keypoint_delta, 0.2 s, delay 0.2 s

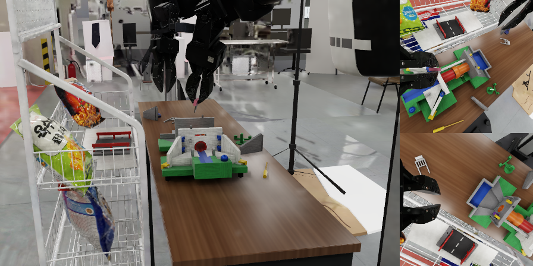R -118 268 1410, -2 98 -20, -74 -15 -66, 22. L -6 233 1080, -15 89 44, 90 31 -31, 7. Camera 438, 0 29 96, 100 0 0

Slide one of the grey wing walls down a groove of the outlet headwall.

R489517533470500537478504541 L491497499500502492511510482
